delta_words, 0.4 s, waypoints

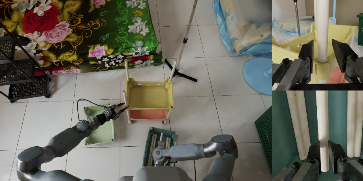R 122 1460 130, 1 100 0, 97 -1 -24, 14. L -86 1115 418, 85 0 52, 52 0 -85, 29. Camera 1532, -2 91 42, 100 2 0

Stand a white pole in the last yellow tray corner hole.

R right 6 up 48 away 15 tipaway 0 close 14 L left 1 down 1 tipaway 0 open 1
